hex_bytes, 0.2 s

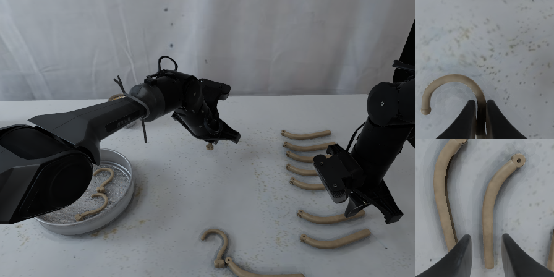R 255 432 324, -1 100 0, -25 0 97, 28. L 11 433 524, 28 85 44, 84 0 -53, 8. Camera 485, 0 64 77, 100 1 0

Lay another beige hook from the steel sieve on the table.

8057FF7FF800800800B4D7F680D805800800800FFF
